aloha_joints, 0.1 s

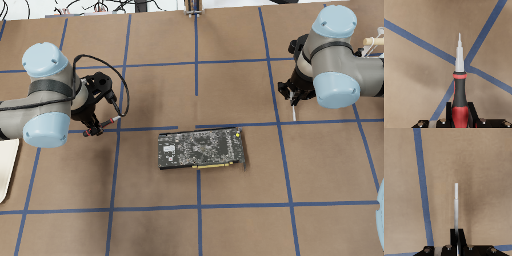R joints 85 -64 102 -129 -90 0, 602 -292 50, 0 0 -100, -8 -100 0, 5. L joints -85 -109 -113 -48 91 65, 541 285 54, 0 -1 -100, -87 -50 0, 20. Camera 180 -19 810, 42 3 -91, -2 -100 -5
[-1.484, -1.908, -1.970, -0.837, 1.583, 1.136, 0.23, 1.488, -1.117, 1.789, -2.243, -1.576, -0.001, 0.05]

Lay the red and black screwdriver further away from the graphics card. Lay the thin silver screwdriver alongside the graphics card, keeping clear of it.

[-1.485, -1.910, -1.971, -0.834, 1.583, 1.136, 0.00, 1.488, -1.119, 1.787, -2.243, -1.576, -0.001, 0.00]
